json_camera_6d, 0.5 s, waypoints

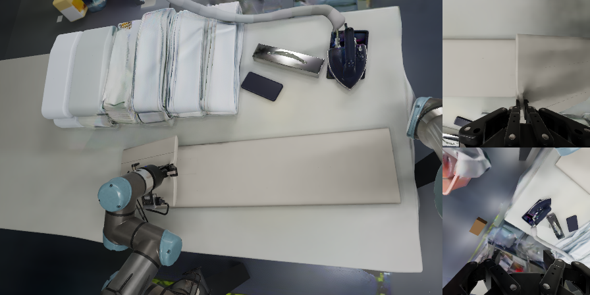R 507 -449 638, 3 -17 99, -83 55 12, 87. L -178 69 1007, 28 -16 95, -95 8 29, 10. Camera 1058, -31 -26 -92
{"right": {"position": [0.507, -0.449, 0.638], "rotation": [0.562, 0.818, 0.120, -0.826, 0.550, 0.121], "gripper": 0.087}, "left": {"position": [-0.178, 0.069, 1.007], "rotation": [0.122, 0.983, 0.133, -0.952, 0.079, 0.294], "gripper": 0.010}}

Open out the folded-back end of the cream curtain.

{"right": {"position": [0.507, -0.449, 0.638], "rotation": [0.562, 0.818, 0.120, -0.826, 0.550, 0.121], "gripper": 0.088}, "left": {"position": [-0.205, 0.059, 0.979], "rotation": [0.122, 0.982, 0.146, -0.952, 0.074, 0.298], "gripper": 0.000}}
